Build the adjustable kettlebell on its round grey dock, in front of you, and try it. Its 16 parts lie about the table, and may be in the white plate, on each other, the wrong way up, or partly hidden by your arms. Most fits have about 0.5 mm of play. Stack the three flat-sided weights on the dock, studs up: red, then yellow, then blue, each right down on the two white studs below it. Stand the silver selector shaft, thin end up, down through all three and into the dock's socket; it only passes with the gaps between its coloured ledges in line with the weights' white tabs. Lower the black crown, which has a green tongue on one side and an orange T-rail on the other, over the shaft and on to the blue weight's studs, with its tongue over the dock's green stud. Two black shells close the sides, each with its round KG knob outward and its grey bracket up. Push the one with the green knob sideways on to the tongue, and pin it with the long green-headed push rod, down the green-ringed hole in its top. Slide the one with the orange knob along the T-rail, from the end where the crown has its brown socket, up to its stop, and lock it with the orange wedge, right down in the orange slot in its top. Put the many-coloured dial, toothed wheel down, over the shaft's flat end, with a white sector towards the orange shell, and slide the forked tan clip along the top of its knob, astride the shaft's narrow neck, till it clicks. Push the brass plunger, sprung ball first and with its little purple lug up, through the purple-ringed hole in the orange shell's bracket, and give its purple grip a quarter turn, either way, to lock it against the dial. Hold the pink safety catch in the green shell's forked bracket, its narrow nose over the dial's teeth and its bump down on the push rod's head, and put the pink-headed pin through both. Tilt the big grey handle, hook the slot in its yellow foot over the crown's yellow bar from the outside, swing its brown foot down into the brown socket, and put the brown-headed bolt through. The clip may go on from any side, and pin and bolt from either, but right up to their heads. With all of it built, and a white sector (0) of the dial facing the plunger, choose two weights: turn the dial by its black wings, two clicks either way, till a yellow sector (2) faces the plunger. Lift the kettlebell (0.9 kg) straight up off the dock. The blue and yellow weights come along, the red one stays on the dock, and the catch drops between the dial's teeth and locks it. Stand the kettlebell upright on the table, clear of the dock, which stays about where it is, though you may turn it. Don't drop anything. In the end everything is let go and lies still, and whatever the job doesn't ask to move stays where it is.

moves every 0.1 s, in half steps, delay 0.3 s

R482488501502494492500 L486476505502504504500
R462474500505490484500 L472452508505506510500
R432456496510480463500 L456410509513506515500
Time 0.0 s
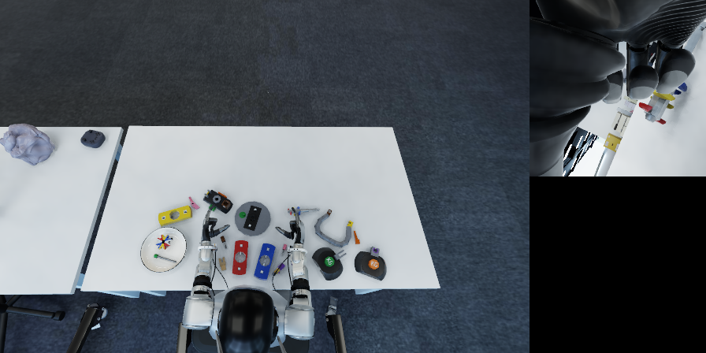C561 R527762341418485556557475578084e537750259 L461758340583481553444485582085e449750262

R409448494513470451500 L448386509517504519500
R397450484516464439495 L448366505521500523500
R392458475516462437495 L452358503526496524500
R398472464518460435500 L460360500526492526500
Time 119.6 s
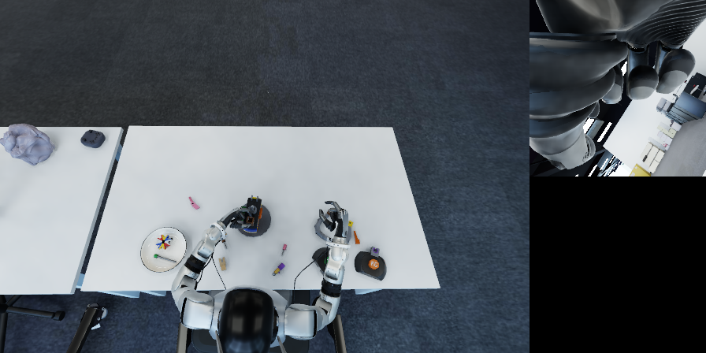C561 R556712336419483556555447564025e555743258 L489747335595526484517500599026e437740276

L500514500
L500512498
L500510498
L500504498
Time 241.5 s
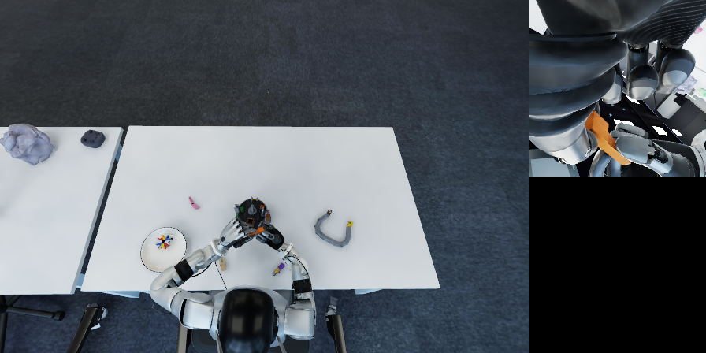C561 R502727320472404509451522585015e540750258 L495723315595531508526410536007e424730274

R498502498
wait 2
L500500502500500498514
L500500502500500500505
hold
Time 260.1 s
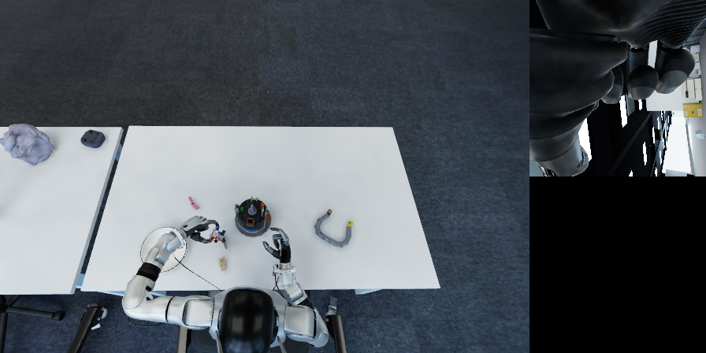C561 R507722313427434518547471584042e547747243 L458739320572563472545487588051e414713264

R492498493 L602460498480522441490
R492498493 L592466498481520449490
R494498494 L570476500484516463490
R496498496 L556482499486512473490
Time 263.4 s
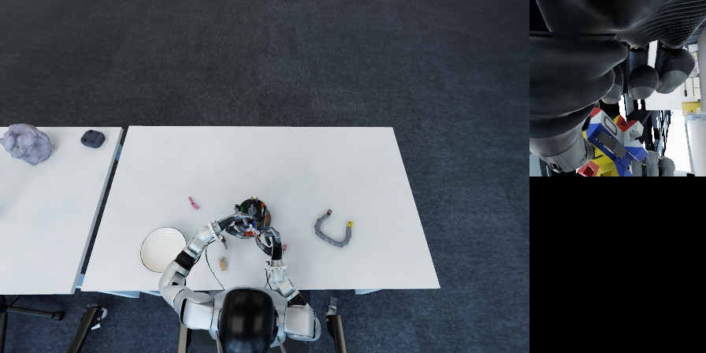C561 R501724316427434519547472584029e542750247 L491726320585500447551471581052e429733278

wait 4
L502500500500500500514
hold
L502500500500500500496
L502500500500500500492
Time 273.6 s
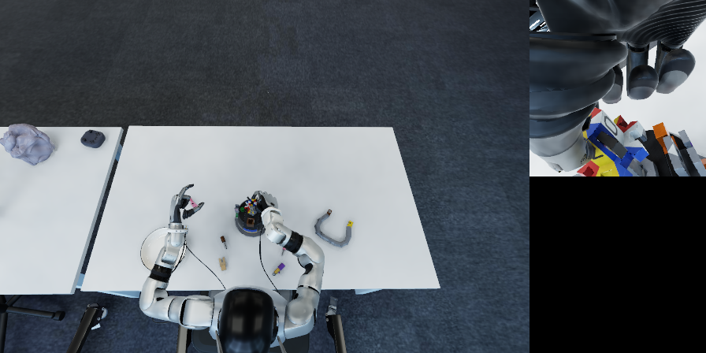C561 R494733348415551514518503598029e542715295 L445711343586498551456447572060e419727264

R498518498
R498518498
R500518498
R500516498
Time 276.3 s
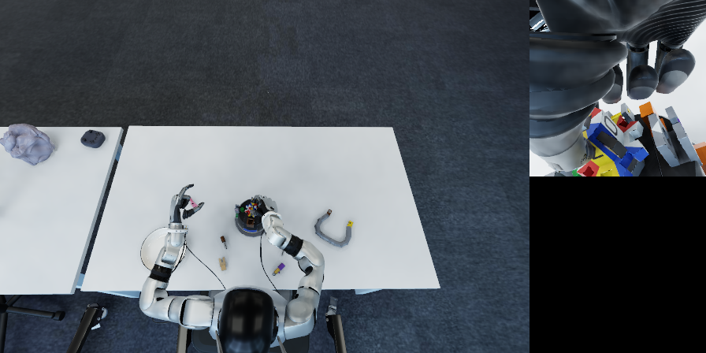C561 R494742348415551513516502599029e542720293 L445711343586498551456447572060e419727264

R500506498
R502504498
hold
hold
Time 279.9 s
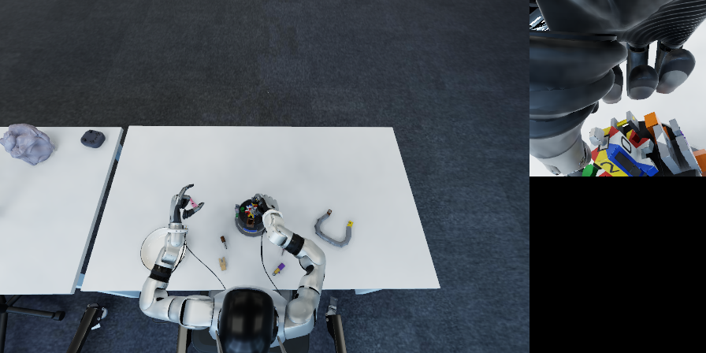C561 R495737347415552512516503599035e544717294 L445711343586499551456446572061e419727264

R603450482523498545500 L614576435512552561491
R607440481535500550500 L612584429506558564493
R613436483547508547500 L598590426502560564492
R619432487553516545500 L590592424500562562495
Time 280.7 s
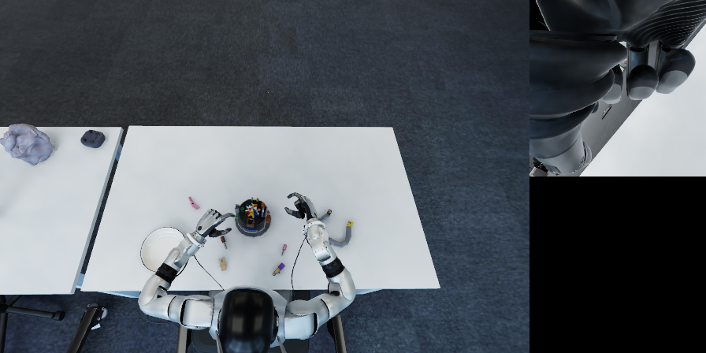C561 R529723344406512531529482594035e566724270 L474731325586550505534434567043e419725266

R582460467546532497500 L495598426486560559500
R564472470536526494500 L480596429484560559500
R535484480520514495500 L458588432482560559500
R515494491508506498500 L442582437481558557500
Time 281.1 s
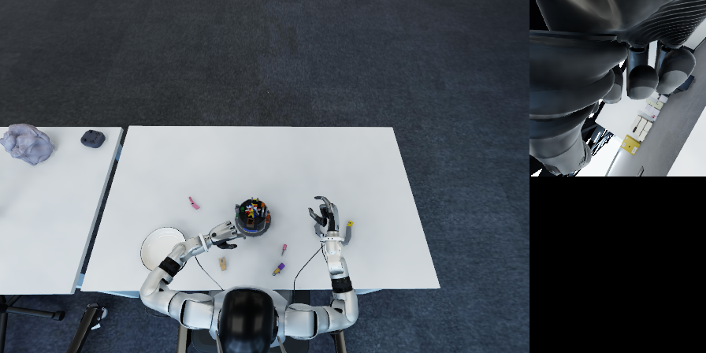C561 R550715339415487551551456574035e567730257 L480747313559577475577457548037e420724272

R506502496 L433570446481552551500
R504506498 L433560456481546547500
R504506498 L448556471486528529500
R502508498 L465558480491514515500
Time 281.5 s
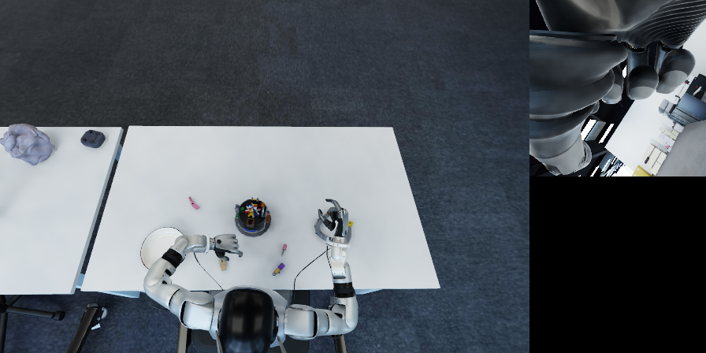C561 R555711336419483556555446563035e567731253 L473761303516588455598492518037e422722278

R502506498 L481538489496504504500
L492516498
hold
hold
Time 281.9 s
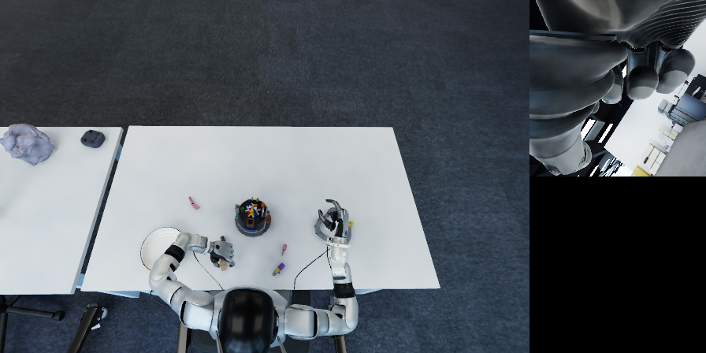C561 R556712336419483556555446563035e567731253 L465770298493585448600509502037e424723281

hold
hold
L502508498
L500516498
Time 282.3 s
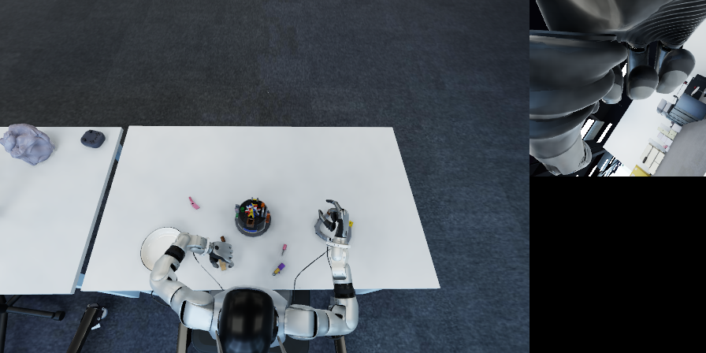C561 R556712336419484556555446564035e567731253 L465772298492585448600510502037e425724281

L498524496
L496526498498500500500
L498522496498500500487
L498516494498500502487
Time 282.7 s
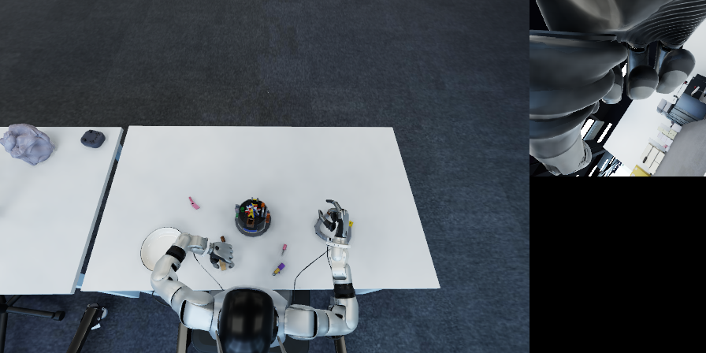C561 R556712336419483556555446564035e567731253 L465773298493585448600509501037e425725281

L498508494500500502475
L500504498500500500480
L500502498500502500486
L500504500500500502486
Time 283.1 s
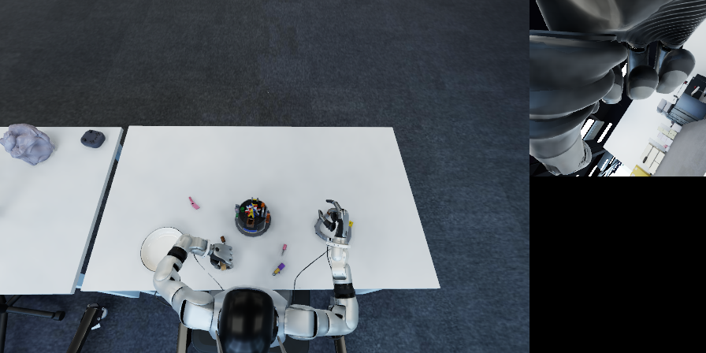C561 R556712336419483556555446564035e567731253 L465776297493584447600509501021e426727281

L500502500500500502486
L500492498
L500482498
L502466498
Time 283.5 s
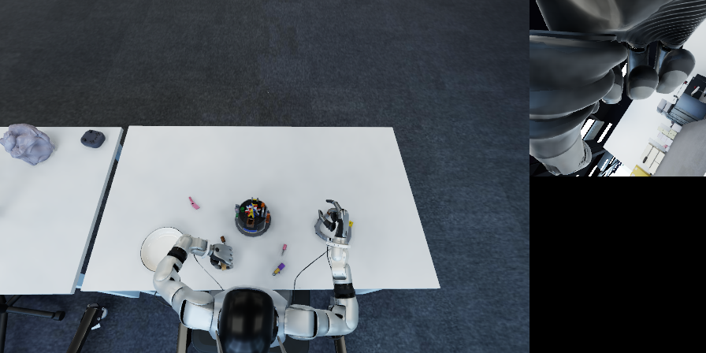C561 R556712336419483556555446564035e567731253 L465776297494585447600508501018e426727281

L506454498
L506464498
L508480500
L506492500
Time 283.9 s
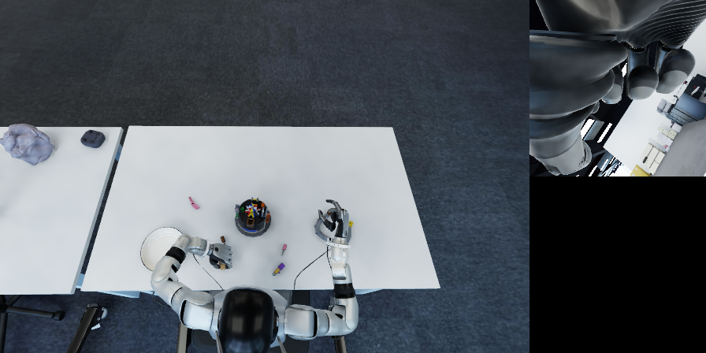C561 R556712336419483556555446564035e567731253 L464773297492585447599511501018e425725280

L502494500
L502496502
L502496502
L502496502
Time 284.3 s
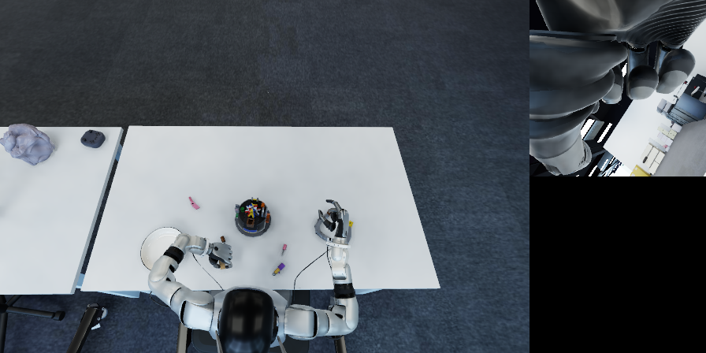C561 R556712336419483556555446564035e567731253 L464770297492584447599510501018e424723280

hold
hold
hold
hold
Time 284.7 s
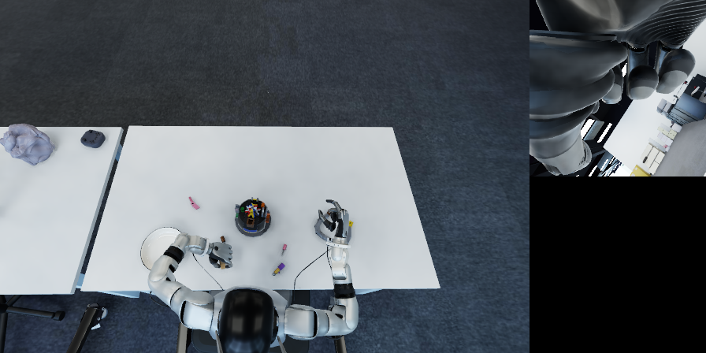C561 R556712336419483556555446564035e567731253 L465770297493585447600509501018e424723280

L505484514508494502490
L512470527518488503490
L529440554534476504490
L547418575546464503490
L561404586546454499490
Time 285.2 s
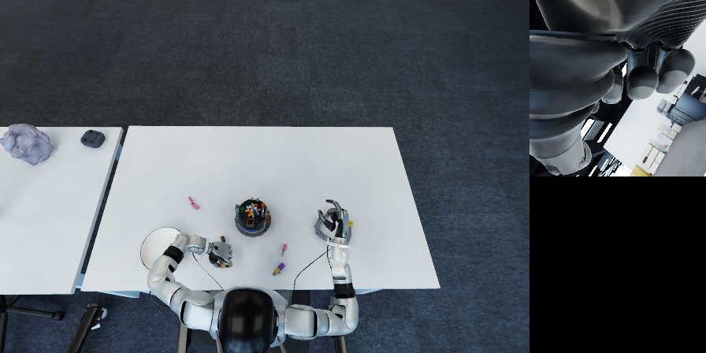C561 R556712336419483556555446564035e567731253 L464769298493586449599510503018e423722280

L572400590542450493490
L578402591531448488490
L582406589523444485490
L586416589511440481490
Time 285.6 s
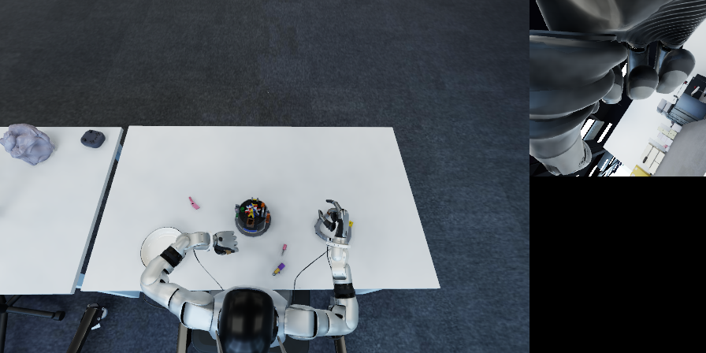C561 R556712336419483556555446564035e567731253 L472756310499595470596510526018e421718279

L588426591503436478490
L588446591489430479490
L584466591477426479490
L571492580469430480490
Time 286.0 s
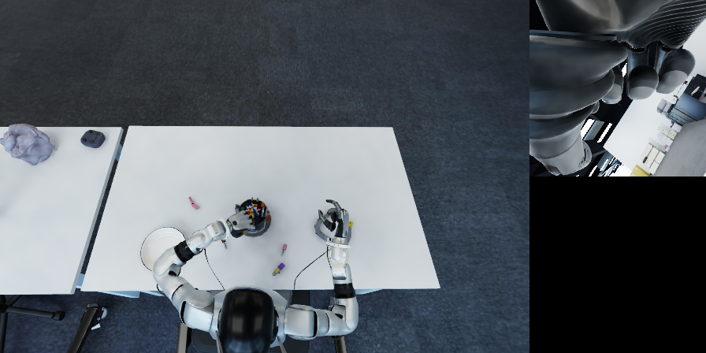C561 R556712336419483556555446564036e567731253 L489740324516597483584496555018e429720288

L556514571463434484490
L531526554465446490490
L517528541472456494490
L490524529484472497490
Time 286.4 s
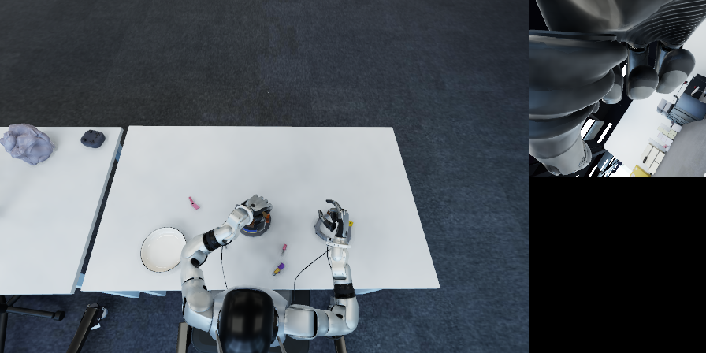C561 R556712336419483556555446564036e567731253 L506734337536591478557498582018e448721299

L477516521494486498490
L481502515
L492498506
L502494502
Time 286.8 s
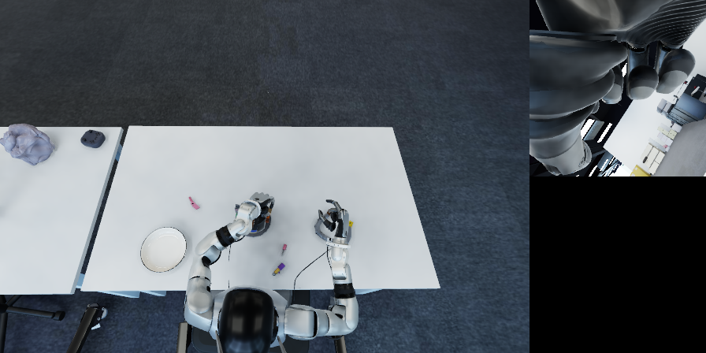C561 R556712336419483556555446564036e567731253 L508740344544585472536512592018e457721301

L502494502
L502494502
L502494502
L502496500
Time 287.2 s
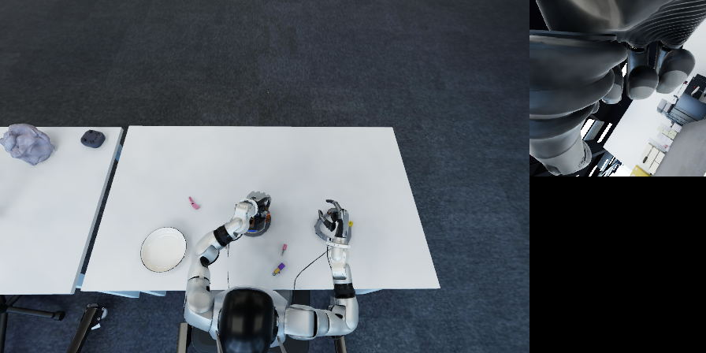C561 R556712336419483556555446564036e567731253 L506741345544585472535512593018e456721301

L502498500
hold
hold
hold
L496500502
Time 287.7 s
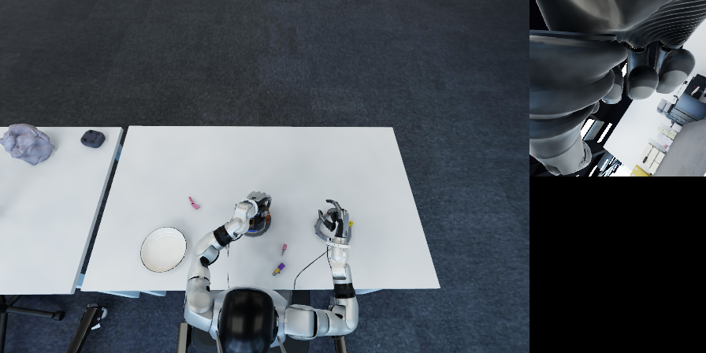C561 R556712336419483556555446564036e567731253 L507740345545585472535511593018e456721300

L490502503
L488504503
L492504502
hold
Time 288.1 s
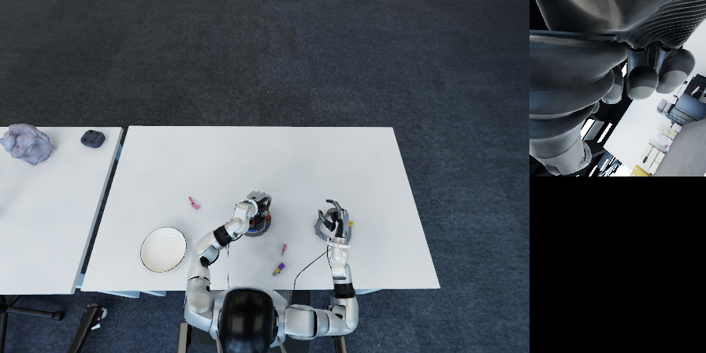C561 R556712336419483556555446564036e567731253 L506740345545585473535511593018e456721300

hold
hold
L498500498498496496490
L496500498498494492490
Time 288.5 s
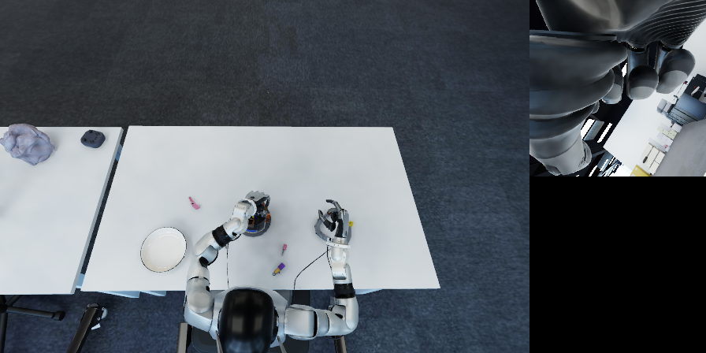C561 R556712336419483556555446564036e567731253 L505741345545585473535510593018e455722300

L498500498498494494490
hold
hold
hold
hold
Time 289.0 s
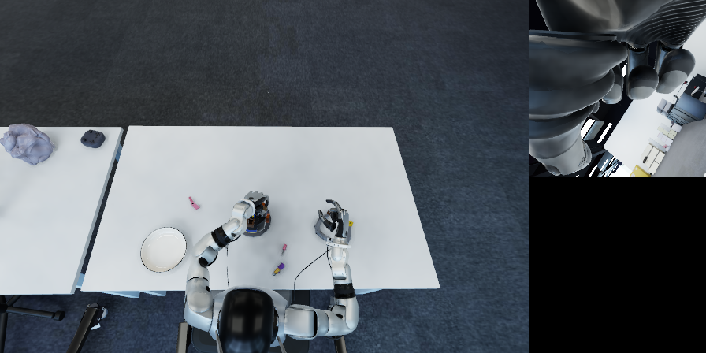C561 R556712336419483556555446564036e567731253 L505741345547584474533510594018e455723300

L500500500
L498498500
L496498500
L494498502
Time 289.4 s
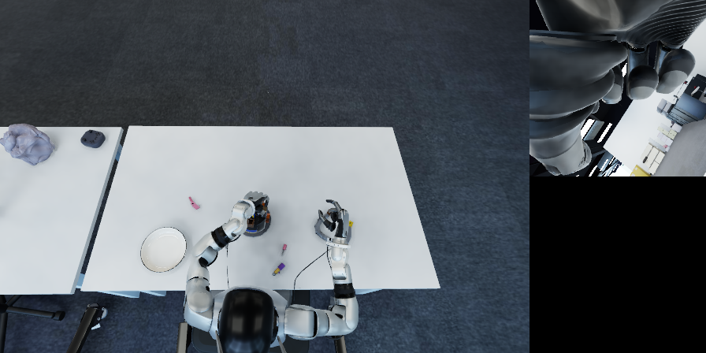C561 R556712336419483556555446564036e567731253 L504741345548584474532511594018e454723300

L492498502
L490500501502502500490
L488500501
L488500503
L492500502
L494498502
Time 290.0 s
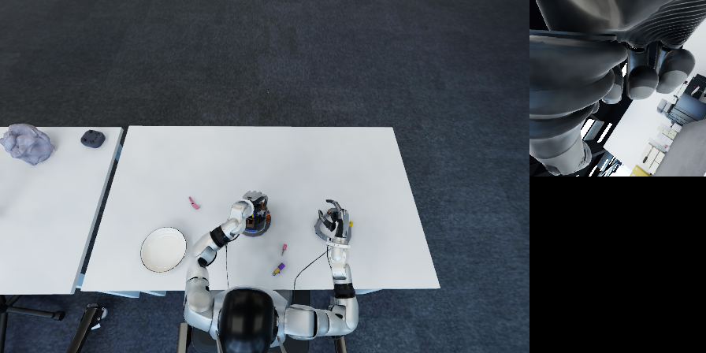C561 R556712336419483556555446564036e567731253 L503741346548584474533510594018e454723300

hold
hold
hold
hold
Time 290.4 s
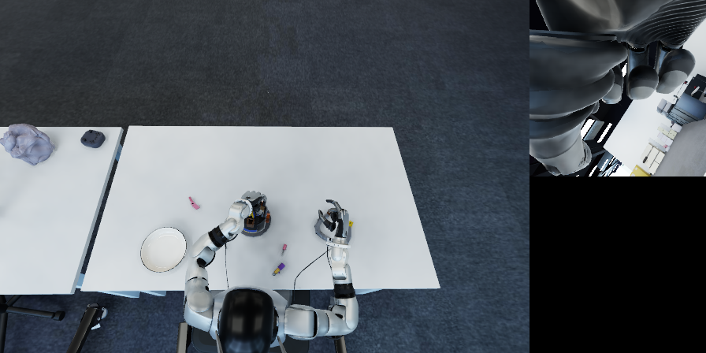C561 R556712336419483556555446564036e567731253 L502741346547584474533510594018e453723299

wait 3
L496500502
L492500502
L488500503
L486500503500498498490
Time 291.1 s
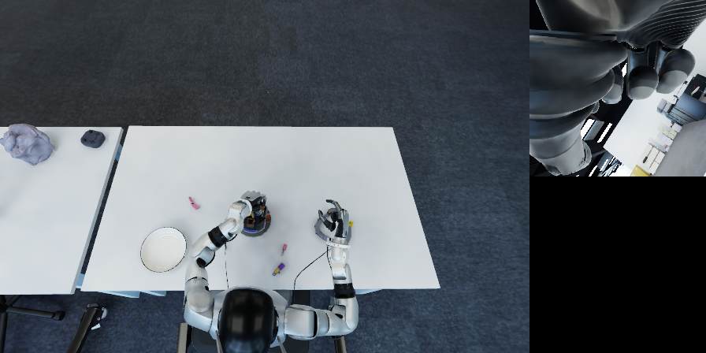C561 R556712336419483556555446564036e567731253 L502741346548584474533510594018e452723299

L488500503
L488500503
L492500502
hold
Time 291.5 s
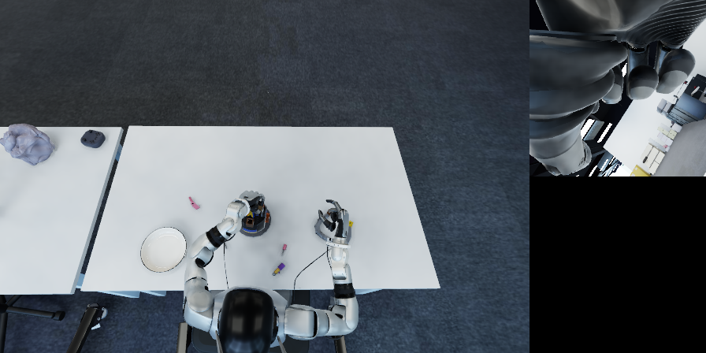C561 R556712336419483556555446564036e567731253 L500741346548584474533510594018e451723299

hold
hold
hold
L498500500500500500514
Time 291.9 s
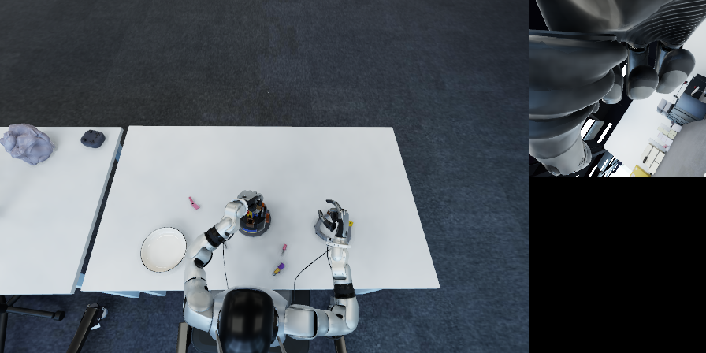C561 R556712336419483556555446564036e567731253 L499741346549584474533510594018e450723299

hold
hold
L502502500500500500493
L502502498500500500492
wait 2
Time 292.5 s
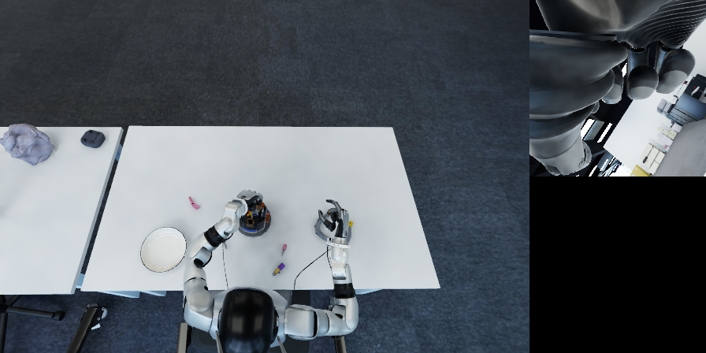C561 R556712336419483556555446564036e567731253 L498740347549584475533509594023e450723299

hold
hold
L498500500500500500509
L498498500500500500509
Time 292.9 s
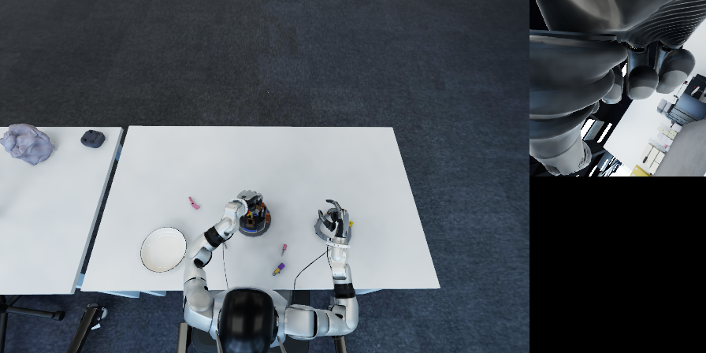C561 R556712336419483556555446564036e567731253 L499740346549583475533509594020e450723299

L496488502
L492478504
L488462507
L487448511
L492462506
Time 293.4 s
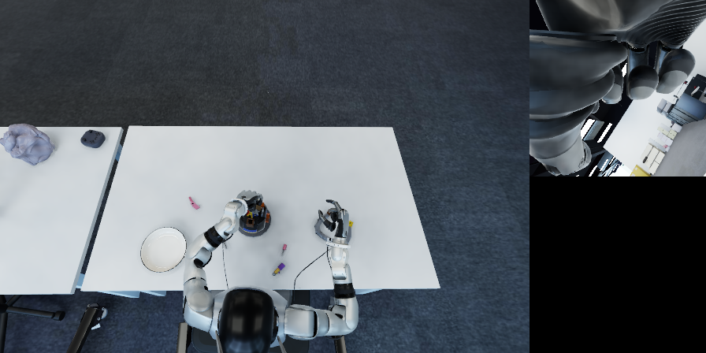C561 R556712336419483556555446564036e567731253 L498740346549584475533510594022e450723299

L496480504
L498492502
L498492502
L498492502
